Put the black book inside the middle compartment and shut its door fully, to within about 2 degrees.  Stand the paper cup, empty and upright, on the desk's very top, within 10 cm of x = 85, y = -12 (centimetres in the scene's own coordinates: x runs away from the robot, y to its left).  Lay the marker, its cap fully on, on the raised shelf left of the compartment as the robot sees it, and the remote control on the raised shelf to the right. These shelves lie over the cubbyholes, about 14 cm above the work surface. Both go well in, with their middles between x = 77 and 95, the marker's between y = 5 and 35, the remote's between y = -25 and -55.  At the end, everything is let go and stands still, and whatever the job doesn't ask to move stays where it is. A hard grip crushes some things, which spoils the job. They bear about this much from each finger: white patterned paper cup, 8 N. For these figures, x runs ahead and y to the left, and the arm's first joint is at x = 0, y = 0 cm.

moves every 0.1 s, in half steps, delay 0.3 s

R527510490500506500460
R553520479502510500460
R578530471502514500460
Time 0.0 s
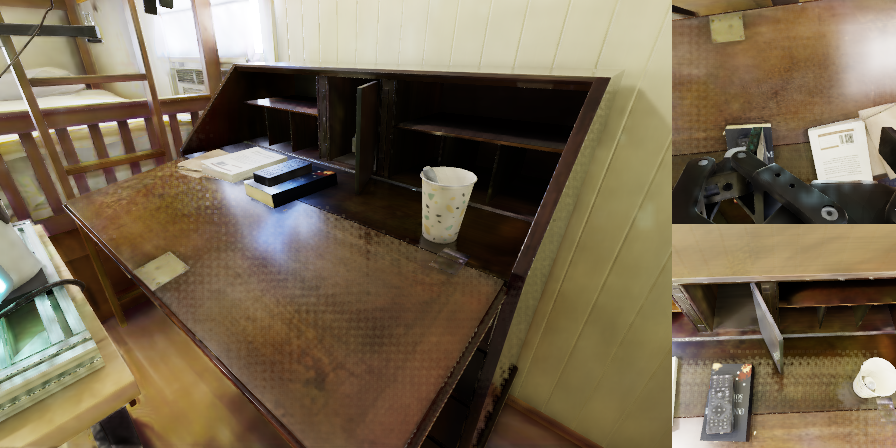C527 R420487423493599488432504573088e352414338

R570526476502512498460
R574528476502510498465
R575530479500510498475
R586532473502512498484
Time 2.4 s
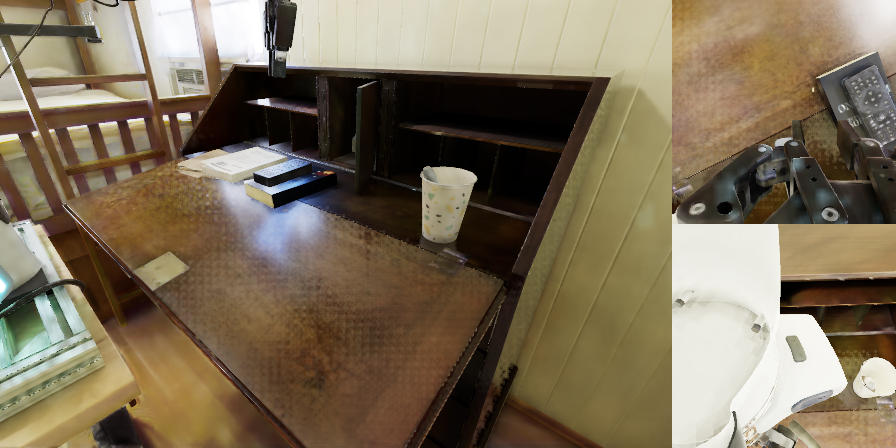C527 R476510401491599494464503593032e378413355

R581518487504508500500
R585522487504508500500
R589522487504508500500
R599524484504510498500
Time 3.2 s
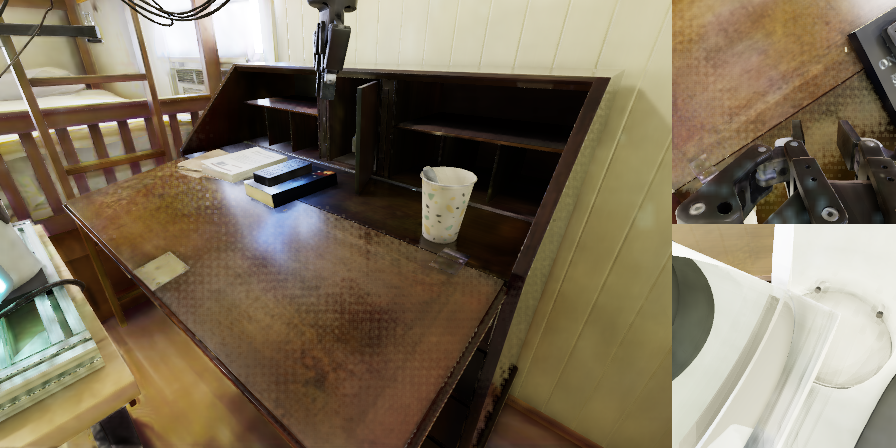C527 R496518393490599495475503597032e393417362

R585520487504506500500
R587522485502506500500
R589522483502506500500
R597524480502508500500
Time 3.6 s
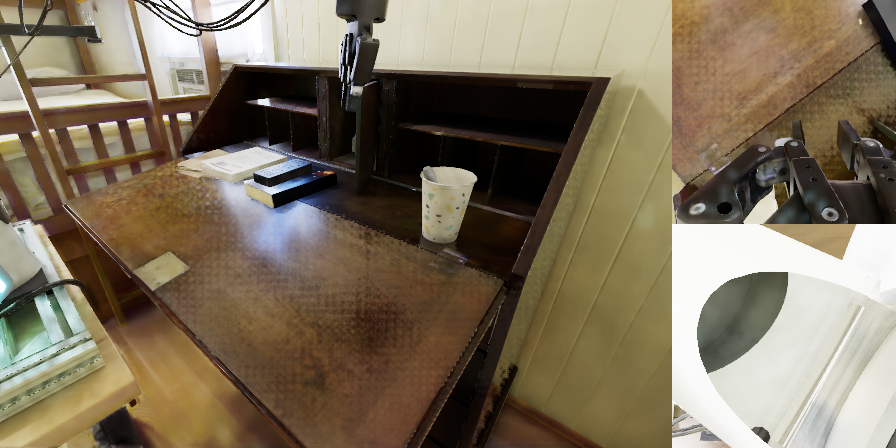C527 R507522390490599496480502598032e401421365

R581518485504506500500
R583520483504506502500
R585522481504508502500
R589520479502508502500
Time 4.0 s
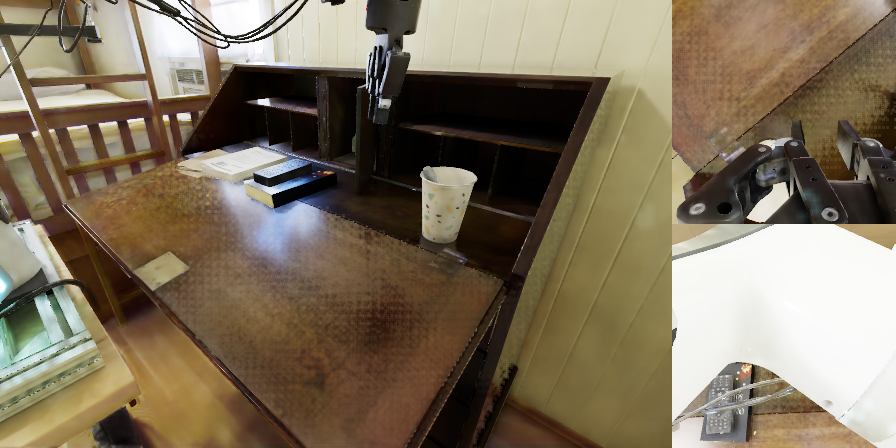C527 R518526387491600497485502599032e410427367

R577516483502506502500
R571516486502504504500
R565514492502504504500
R558510494
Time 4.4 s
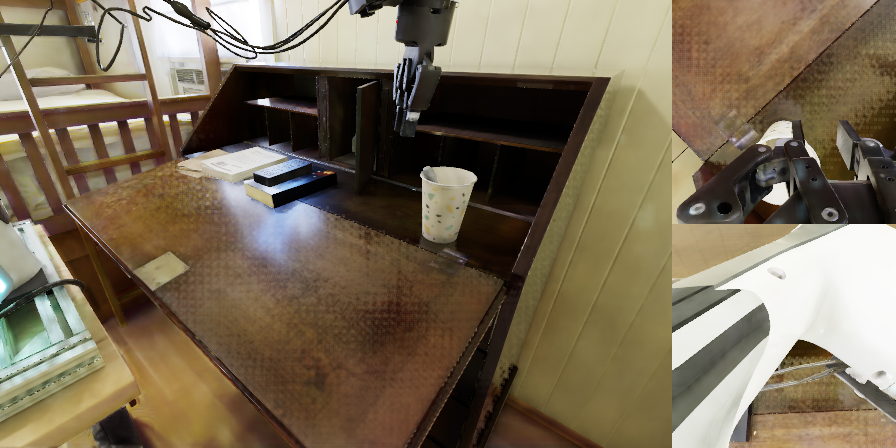C527 R528530383492600498490501599032e418434368

R553508493502502502500
R546504495
R538502496504502502500
R534500498
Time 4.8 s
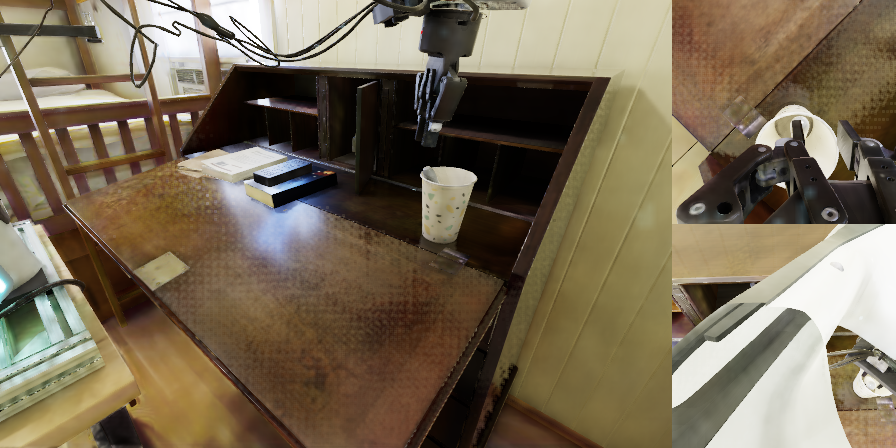C527 R536533380491600498493501600032e425441368

R530498498
R528498498502502502500
R528500498
R524498501
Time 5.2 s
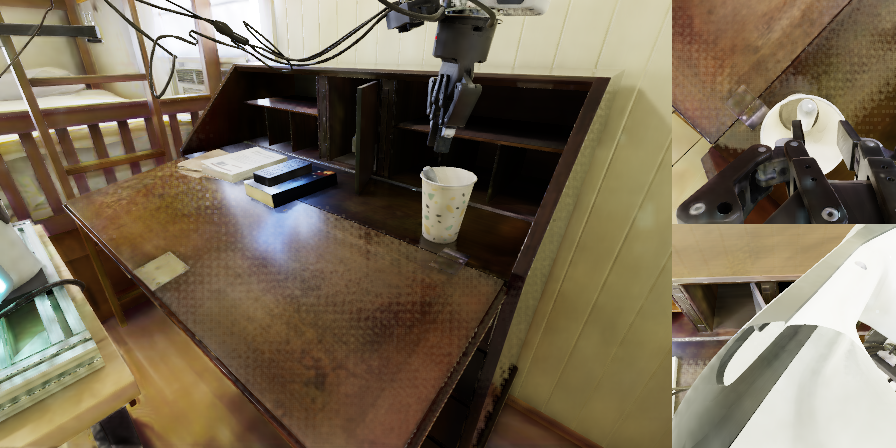C527 R540535379491600498494501600032e429445368

R518498503
R514496503
R510494505
R508492504
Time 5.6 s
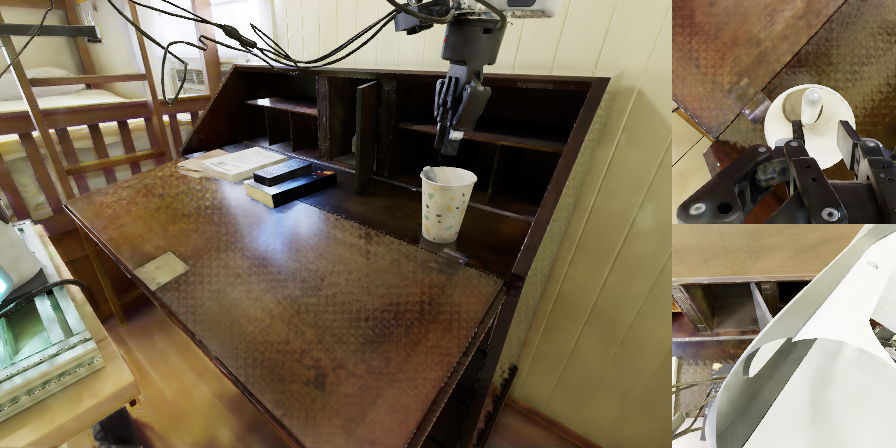C527 R543535378490600498495501600032e431448368

R506492504
R506492502
R504496500
hold
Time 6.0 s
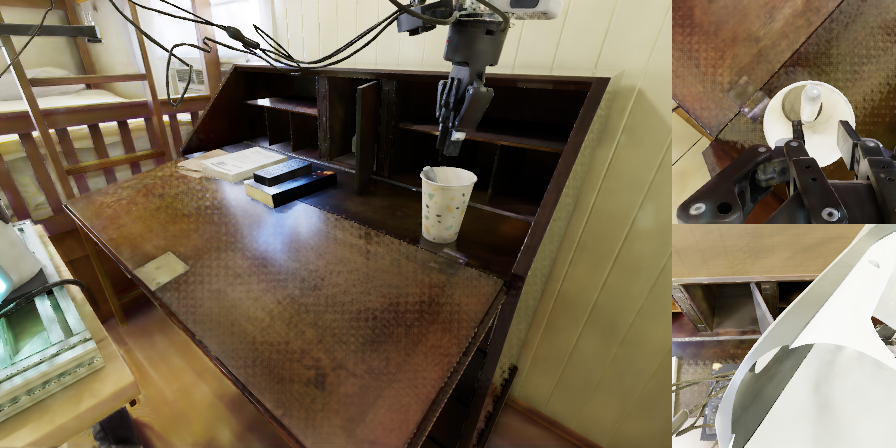C527 R543535379490599498495501600032e432449368

hold
hold
hold
hold
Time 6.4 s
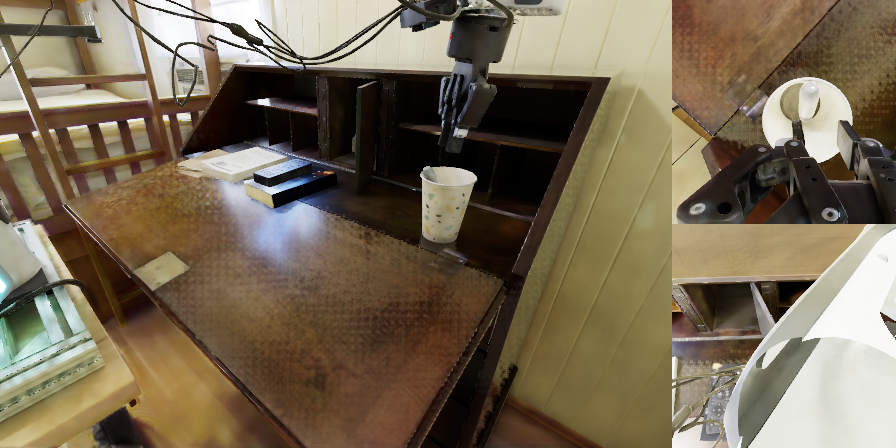C527 R544534379490599499495500600032e433450368

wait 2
R500516500
R500536500500502498500
R500552500500504498500
R500566500
R500570500500506498500
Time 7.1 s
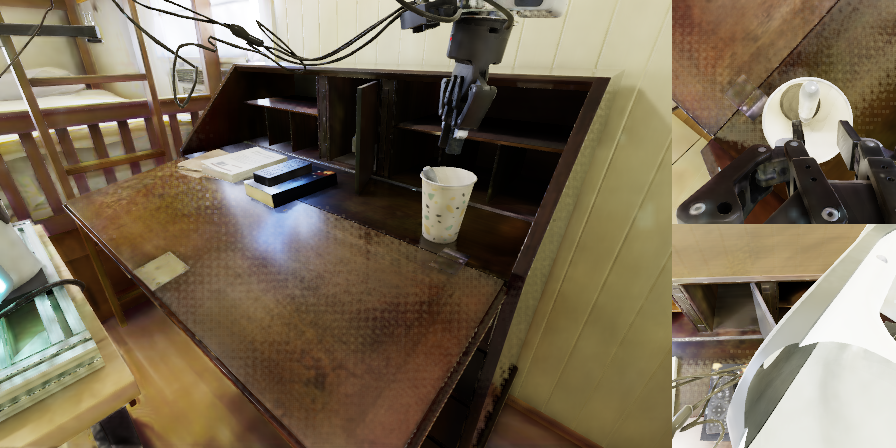C527 R544535379489599499495500600032e433451368

R498564500500506498500
R500548502500506496500
R496538502500506496500
R494530502500506496500
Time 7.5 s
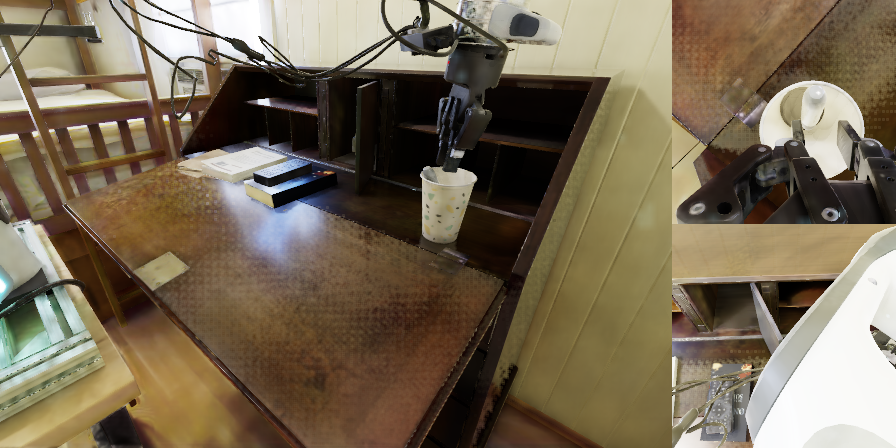C527 R544543379488599499496500600032e435453368

R490526501500506496500
R492522504500506496500
R490520503500506496500
R488520503500504496500
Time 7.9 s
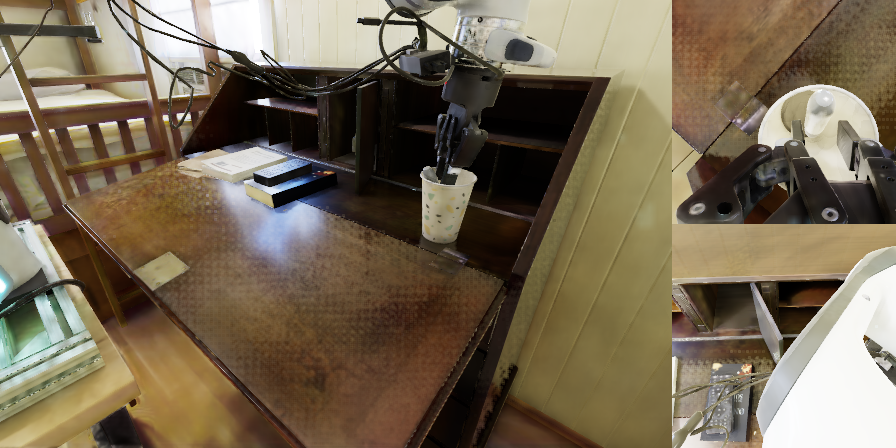C527 R544549378488599499497500600032e435455368

R486520505500504496500
R484520505
R484514507
R486508507
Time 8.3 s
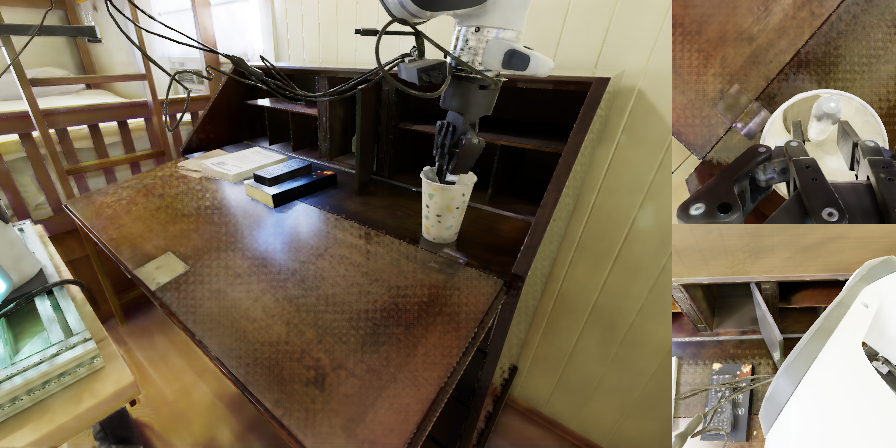C527 R543552378488599500497500600032e435455368

R488502507
R490500505
R490498505
R486500505
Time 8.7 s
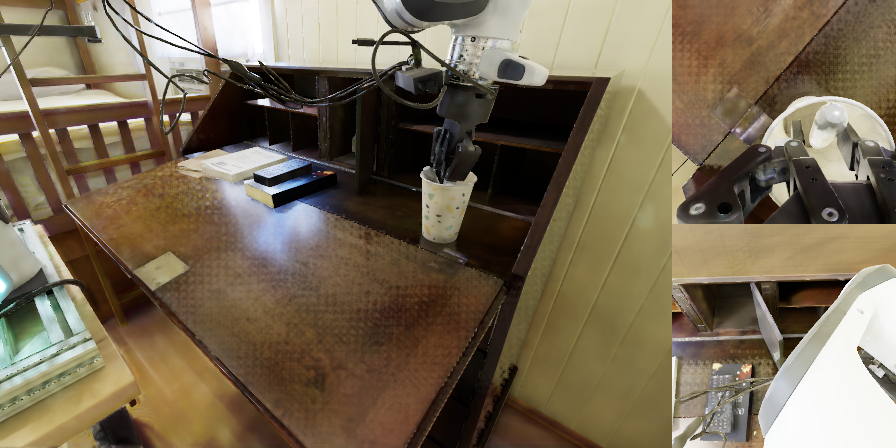C527 R543554378488599499498500600032e435455369

R482502503
R482506501
R486508497
R494508498
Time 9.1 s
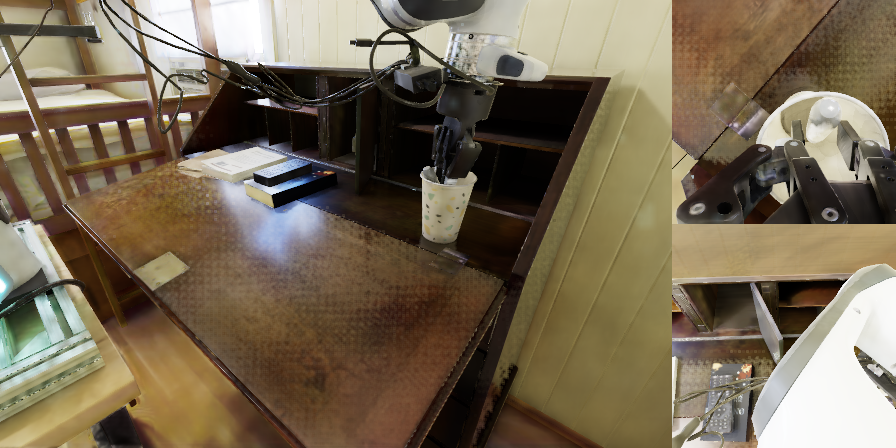C527 R543553379491600500498500600032e434453369

R498506498
hold
R504500498
R506498498
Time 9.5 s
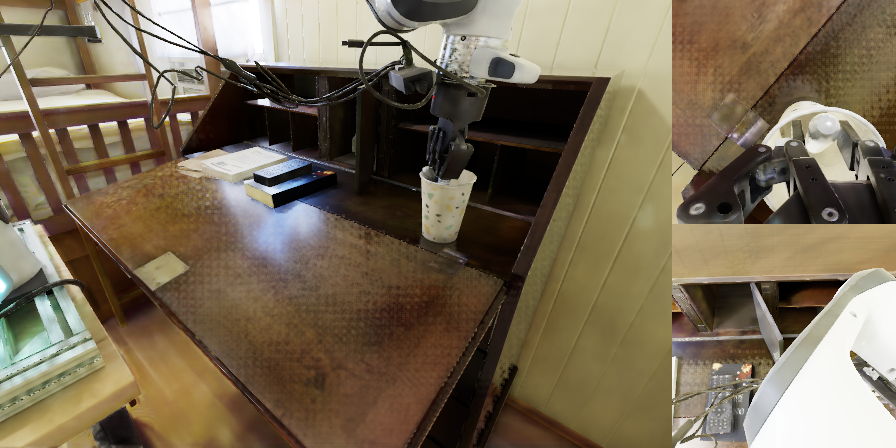C527 R541554379490599500499500600032e433451369

R506498498
R506498498
R506498498
R506498498
R506498498
R504500498
R504500498
R502502498
hold
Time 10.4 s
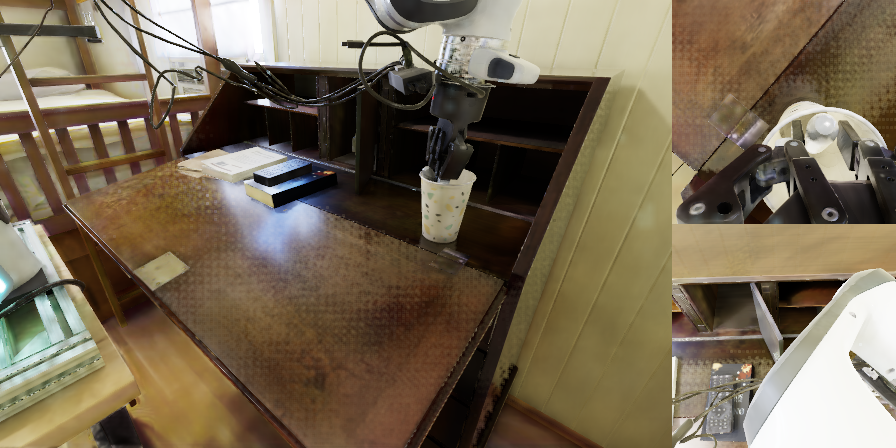C527 R541553379490600500499500600032e433451369

R500504500
R500504500
R500504500500500500469
R500504500500500500469
R500504500500500500472
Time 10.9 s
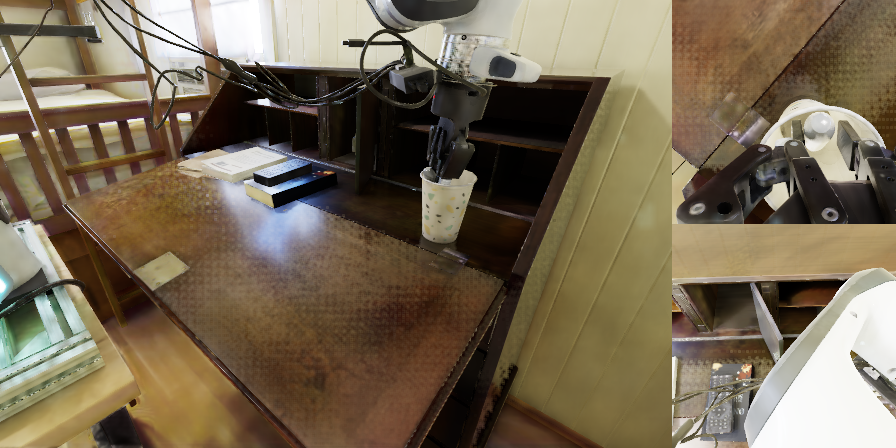C527 R541553379490600500499500600032e433451369

R500504498500500500481
R500504498500500500481
R500504498500500500481
hold
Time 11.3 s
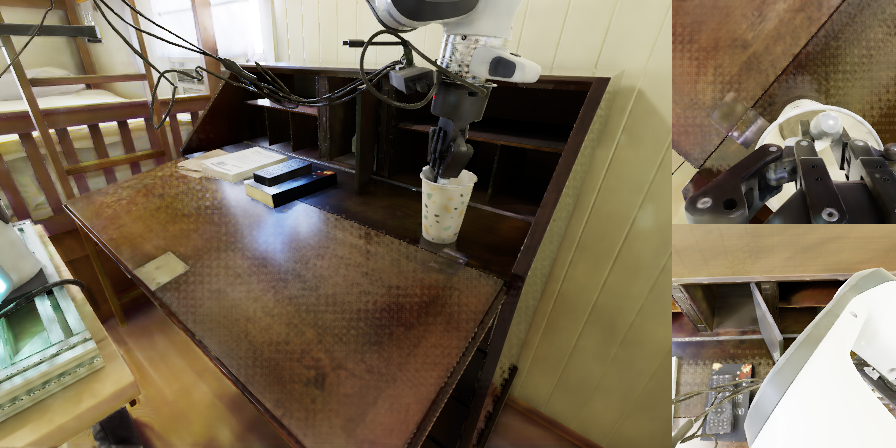C527 R541553379490600500499500600020e433451369

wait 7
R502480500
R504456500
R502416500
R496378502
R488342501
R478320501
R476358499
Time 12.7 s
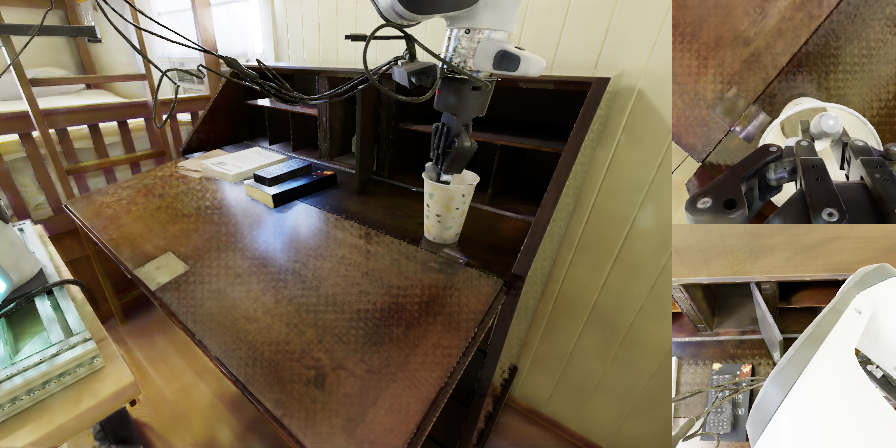C527 R543550378491600500499500600020e433451368

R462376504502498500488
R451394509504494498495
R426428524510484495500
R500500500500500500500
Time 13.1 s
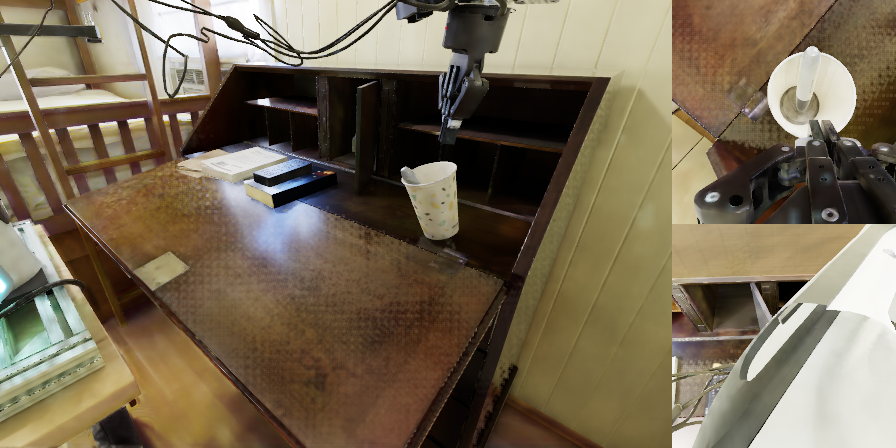C527 R542530378492600501499499600003e430446367

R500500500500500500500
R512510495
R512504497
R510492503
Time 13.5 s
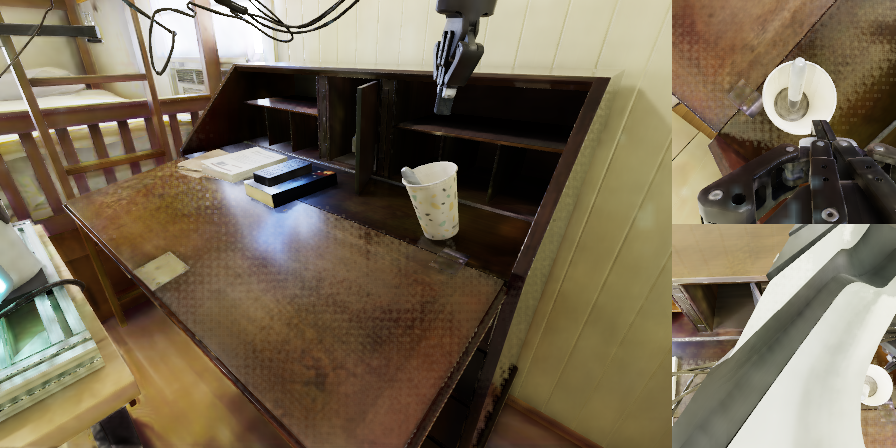C527 R540522380493600502497497600001e426440366

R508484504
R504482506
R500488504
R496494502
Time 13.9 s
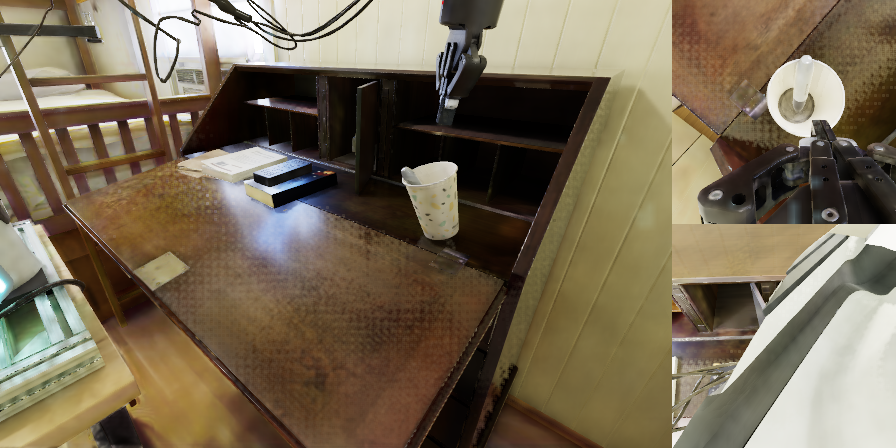C527 R541524379493600502497498600001e427442366

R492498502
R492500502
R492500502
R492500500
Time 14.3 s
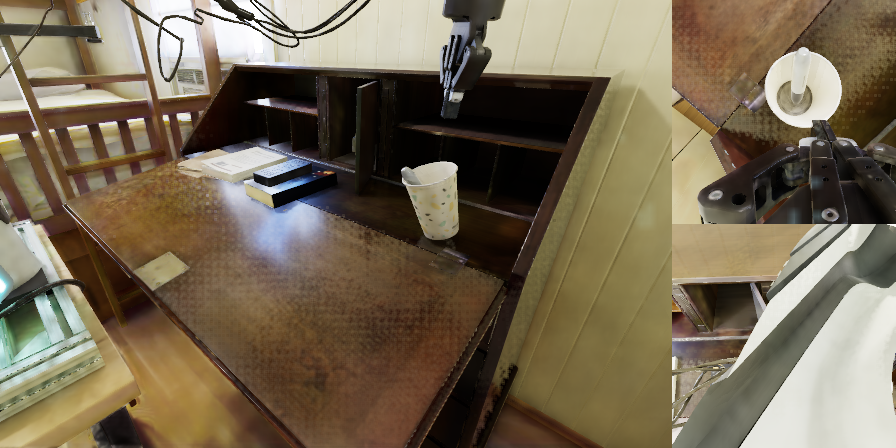C527 R542522379494600502498498600001e427442366

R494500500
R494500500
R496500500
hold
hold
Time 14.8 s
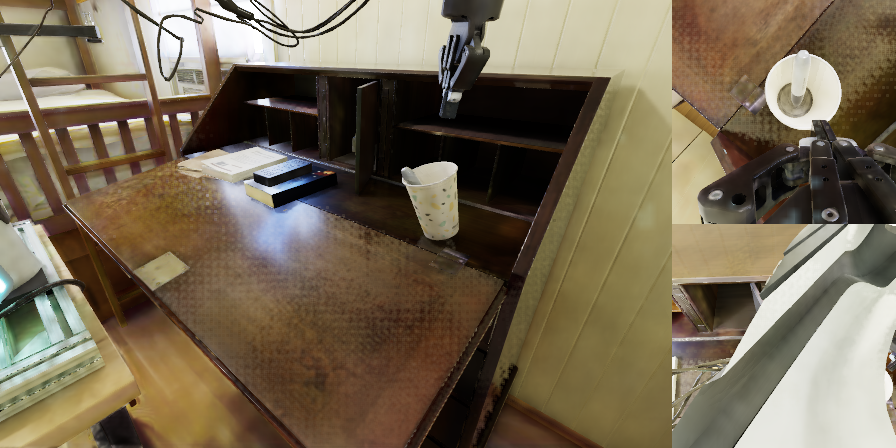C527 R542522379494600501498498600001e427442366

R488520501502502492530
R478542501503502484530
R478538501503502484527
R468542500503502482518
R466536500505502480509
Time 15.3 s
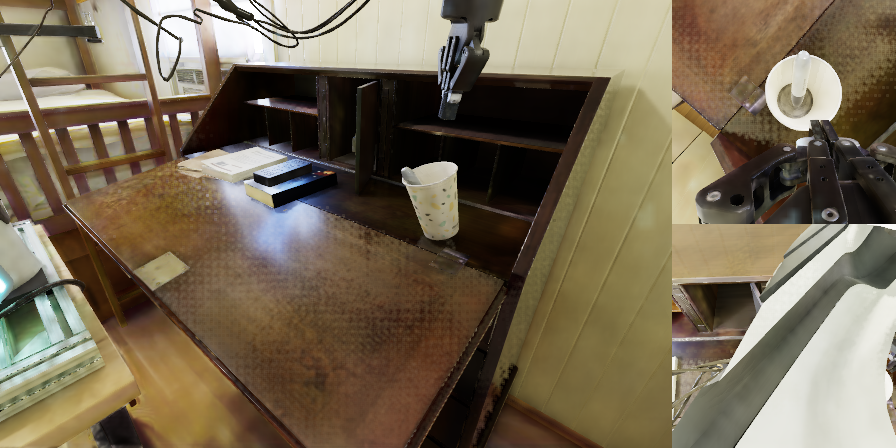C527 R542524379495600502498498600009e427441366

R466534500505502480500
R468524500503502484500
R470518500503500486500
R476514501503500486500
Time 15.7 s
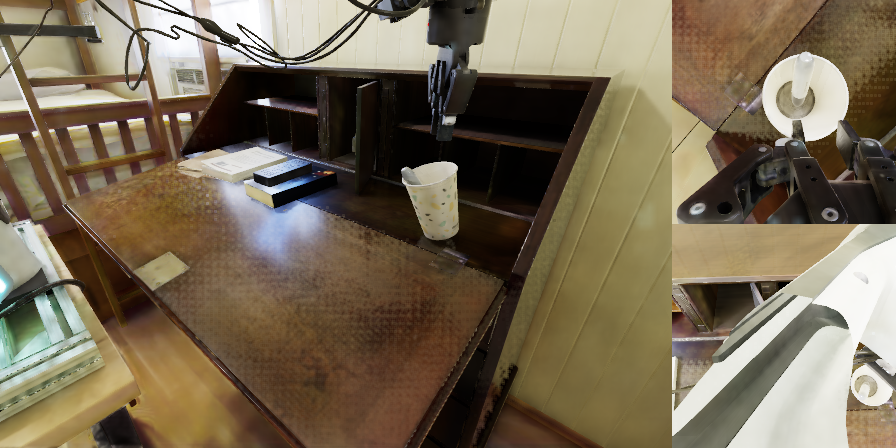C527 R540531379502600503499497600031e422437367

R480514501503500486500
R482514501503500488500
R484514503503500488500
R486514503503500488500
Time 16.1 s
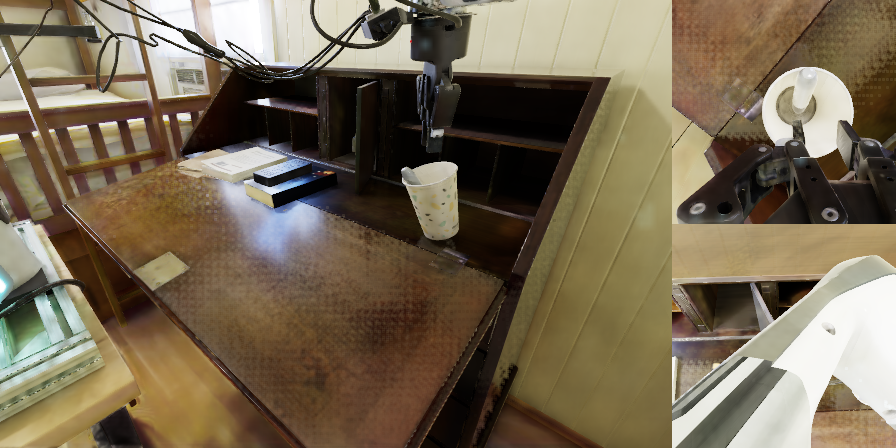C527 R537534379508600504500496600031e418433366

R486514505503500488500
R490508505503498490500
R492502506500498492500
R496496506500498494500
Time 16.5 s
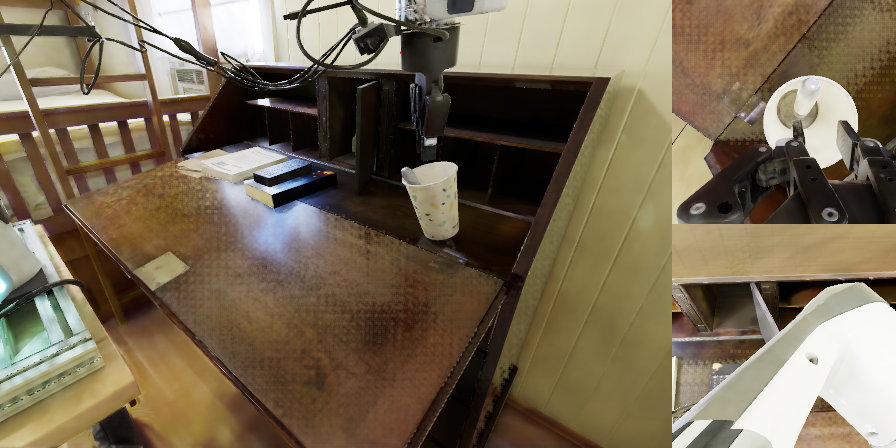C527 R535537378511599504501496600031e416431366

R498494506500498494500
R498494504500498494500
R498494504500498494500
R498496502
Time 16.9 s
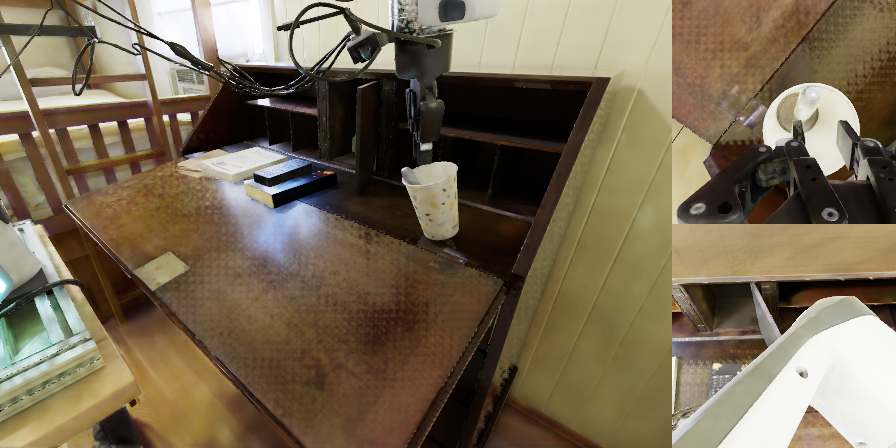C527 R534539378513599505501495600031e415430366

R498496502
hold
hold
hold
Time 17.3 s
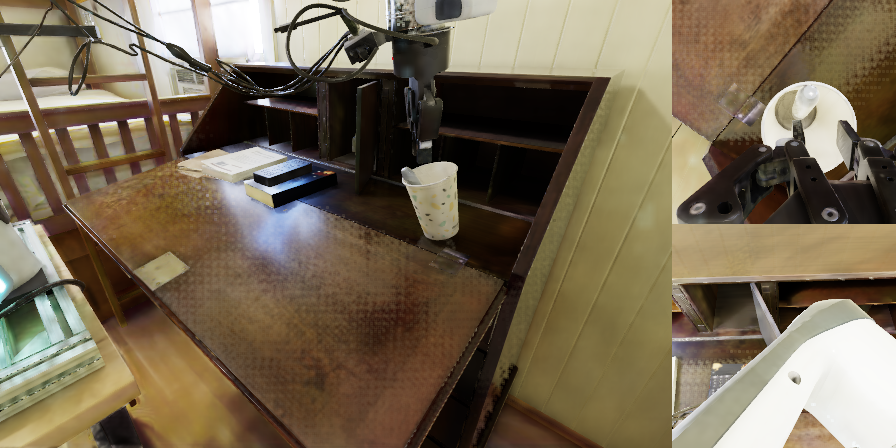C527 R534538379515599505501495600031e414429366

hold
hold
R504520498496496500500
R508536496494492500500
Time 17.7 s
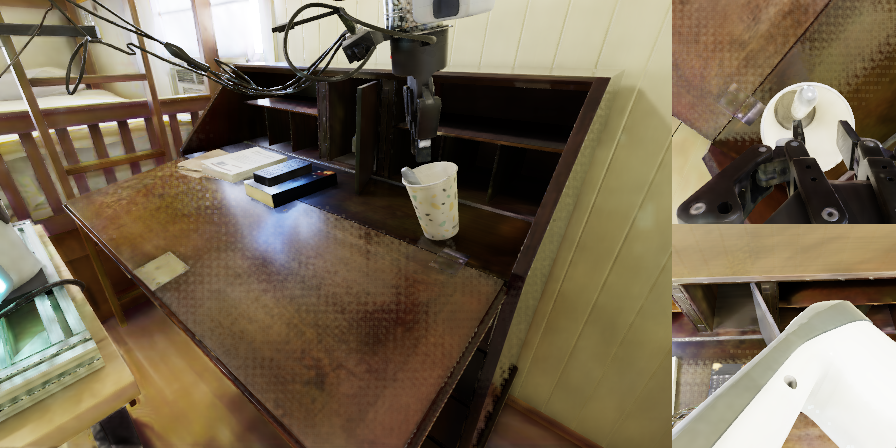C527 R534538379515599505501495600031e414429366

R510552497492490500500
R514560495492490500500
R516552497492492500500
R516546497494494500500
R514538497496494500500
R514532497496496500500
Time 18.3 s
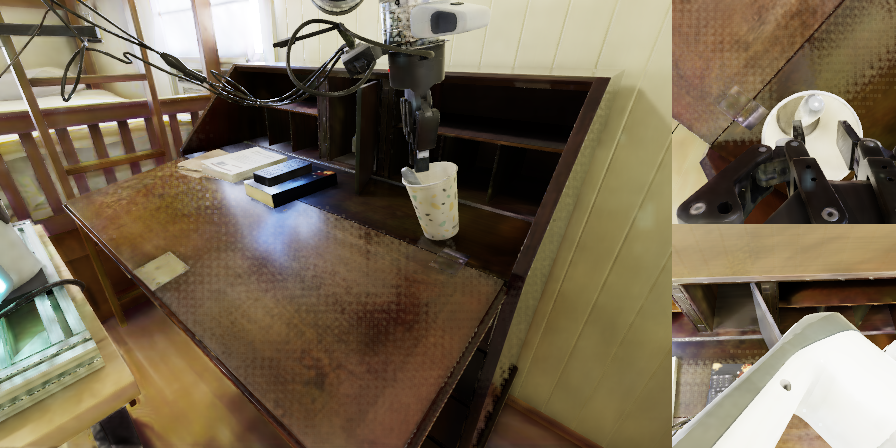C527 R534543378516599503497497600031e415430366

R514528497
R512528499
R512528499
R510530499
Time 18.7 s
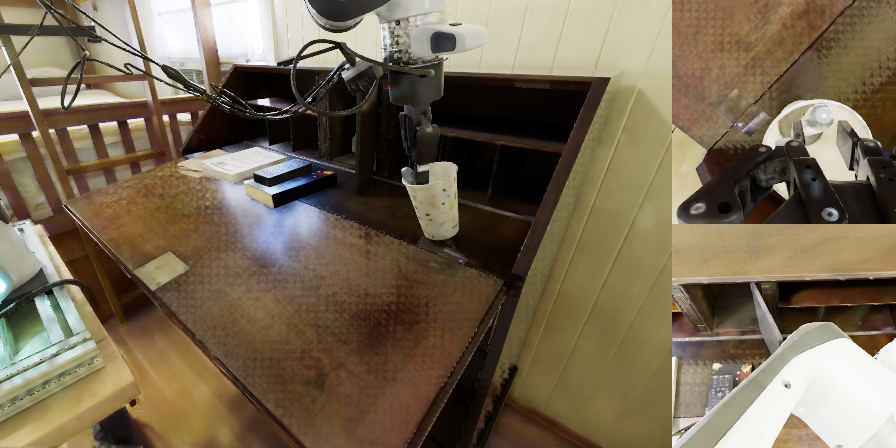C527 R534547378516599502496499600031e417432367

R510528499
R510524499
R510518499
R510512499
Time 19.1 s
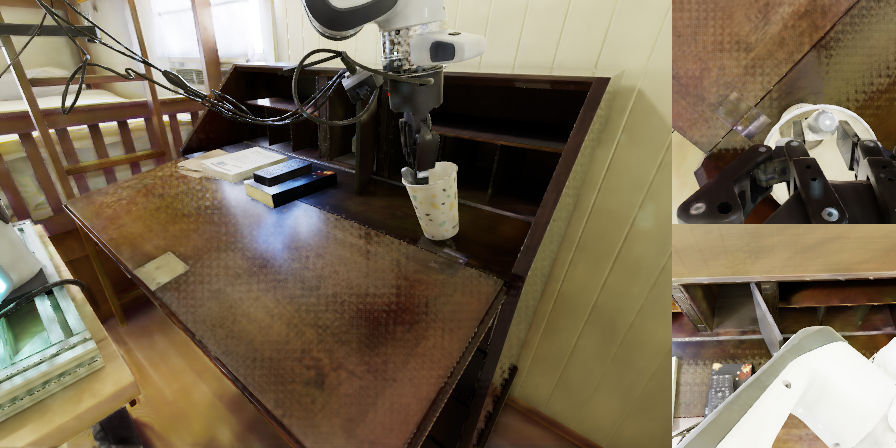C527 R534550378516599501496500600031e418433368

R510510499
R510510499
R510510499
R510508499
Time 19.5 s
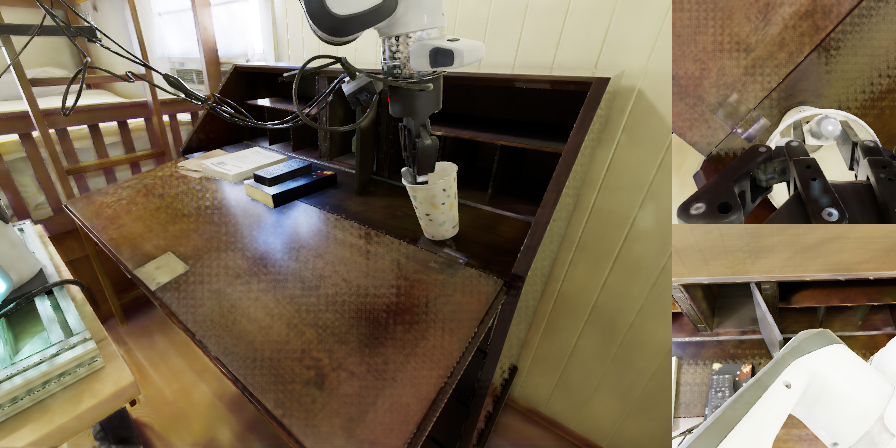C527 R534551378516599501495500600031e418434368

R510504501
R510500501
R508498502
R504498502
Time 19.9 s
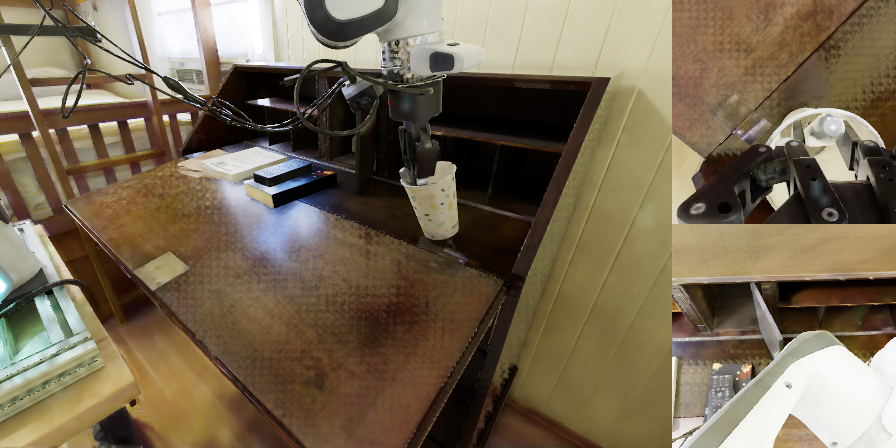C527 R534553378516599500495501600031e419434368

hold
hold
hold
hold
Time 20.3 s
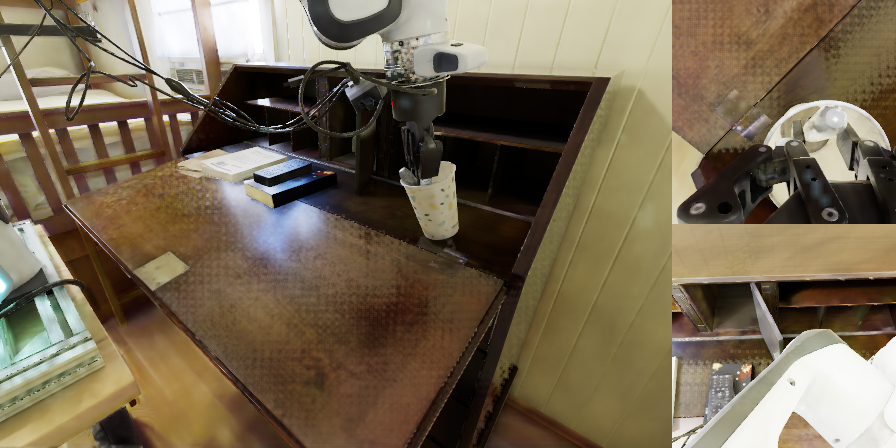C527 R536553378516599500495500600031e420435368

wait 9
R498500498500498500494
R496500498500498500494
R496500498500498500472
R496500498500500500476
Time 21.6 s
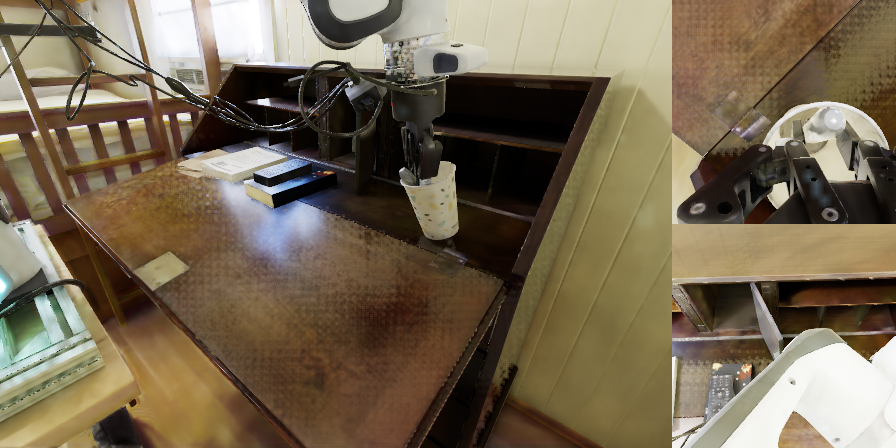C527 R535553378516599501495500600030e420435368

R494500498500500500479
R494500498500500500482
R494500498500500500482
R494500498500500500482
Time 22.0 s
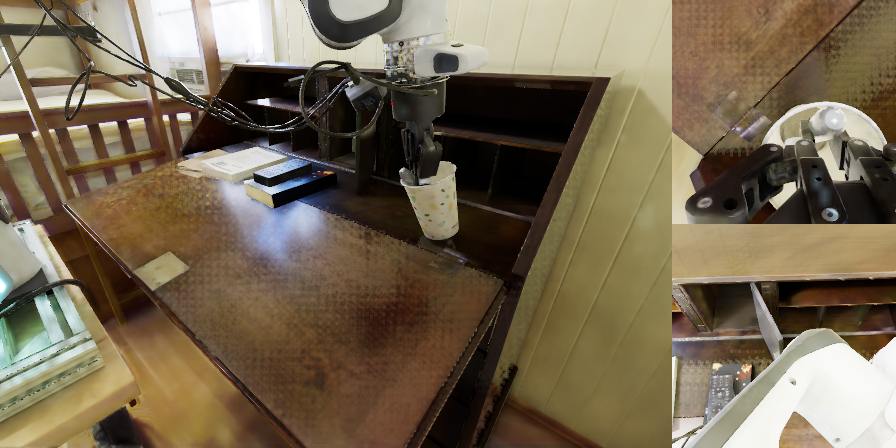C527 R535553378516599501494500600019e420435368

R494500498
R494500498
R494500500
R494500500
R494500500
R496500500
R496500500
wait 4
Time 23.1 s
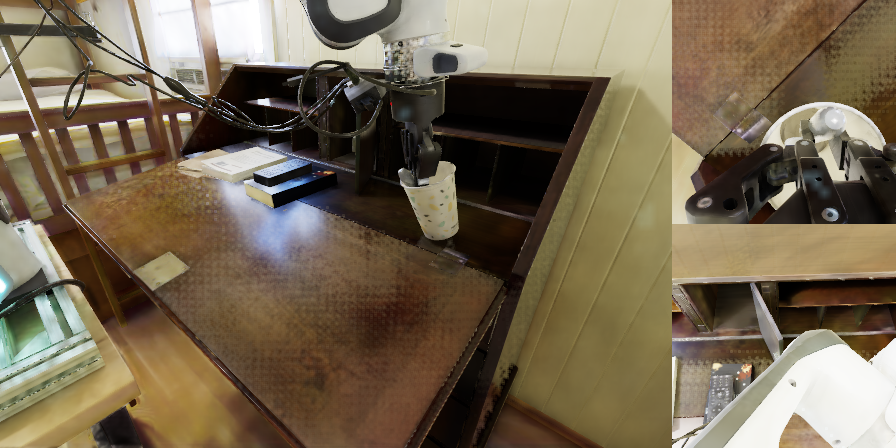C527 R535553377515599501494500600019e420435368

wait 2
R510488501
R516476501
R524460501
R530446500
R532430500
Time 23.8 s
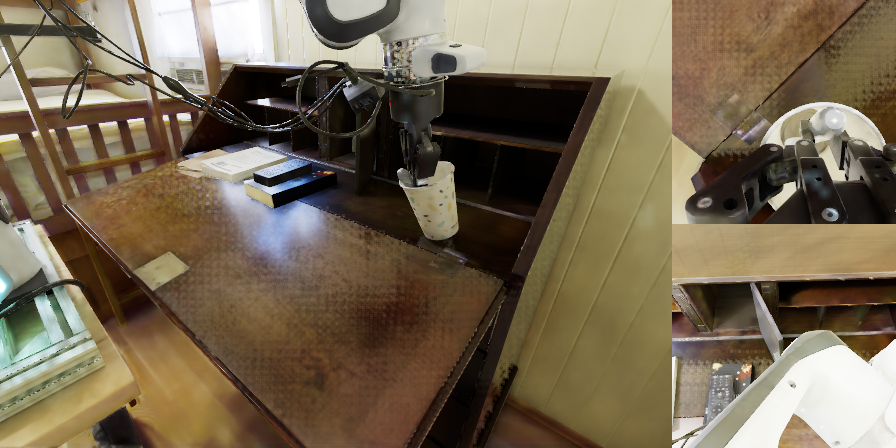C527 R535553377515599501494500600019e419434368

R532418496
R524396493
R519378491
R504364494498498502490
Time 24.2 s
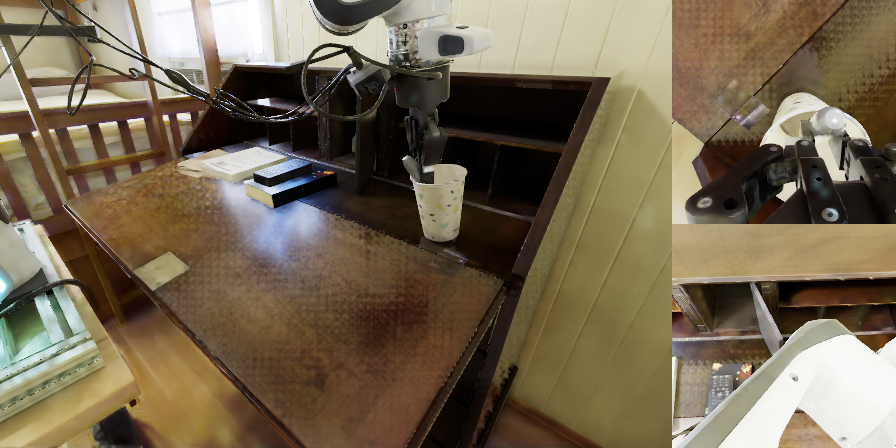C527 R537546378516599502494499600019e418433367

R490358497
R463396512502490498490
R442436527506482496490
R428474534508478494490
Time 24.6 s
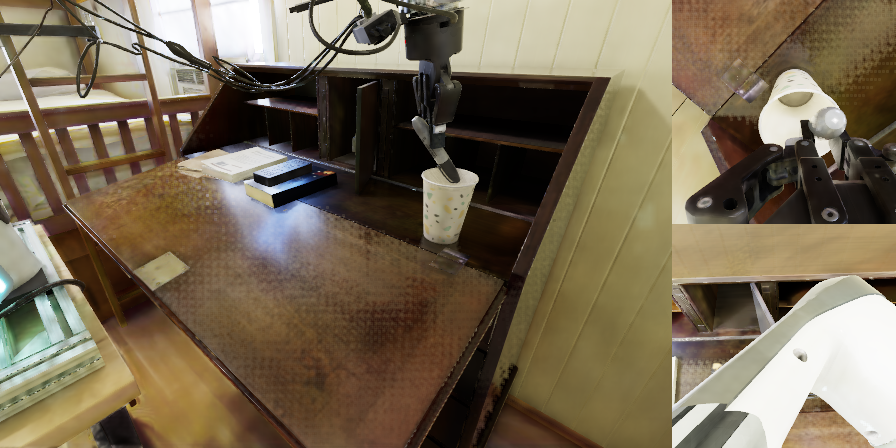C527 R538530379516599503493498600019e414429365

R415500543512476495490
R413510547515474491490
R411512547517474489490
R428506536513480491490
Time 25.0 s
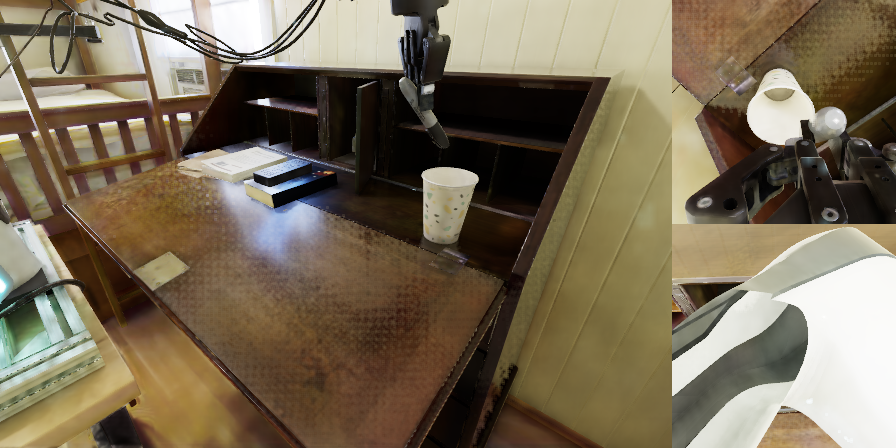C527 R532520383518598508484495599019e406423362

R428502536513480491490
R426500538515478489490
R421502545517474487490
R436500536515480489490
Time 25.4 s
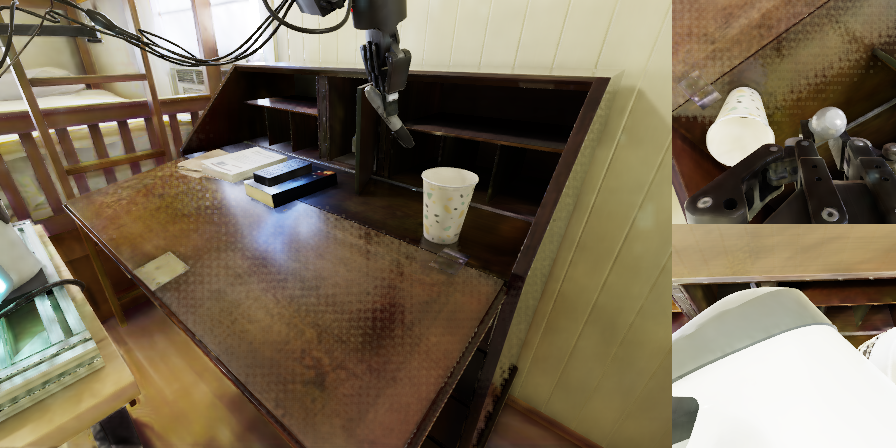C527 R520522390519597517471488595019e397419360

R434500536515480489490
R431500540515478489490
R427502546517476487490
R442500539513482489490
